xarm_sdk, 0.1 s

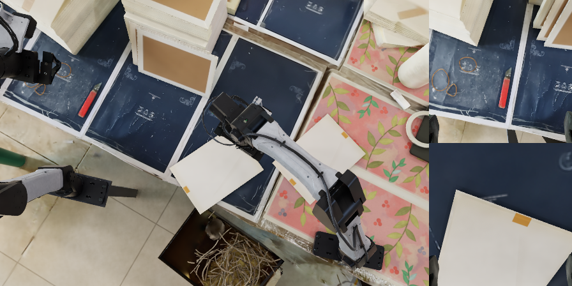R 235 -42 84, 2 1 -100, -35 -94 -1, 98. L 269 462 312, 46 0 -89, -1 -100 0, 98. Camera 50 -6 1062, 16 4 -99, 22 -97 0
right.set_servo_cartesian([235.2, -41.8, 83.7, -179.2, -1.2, -20.6])
right.set_gripper_position(847)
left.set_servo_cartesian([268.8, 461.8, 312.1, 180.0, -27.2, -0.3])
left.set_gripper_position(845)

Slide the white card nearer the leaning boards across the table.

right.set_servo_cartesian([235.7, 4.7, 91.7, -178.1, -4.0, 5.6])
right.set_gripper_position(850)
left.set_servo_cartesian([268.8, 461.9, 312.0, 180.0, -27.2, -0.3])
left.set_gripper_position(849)
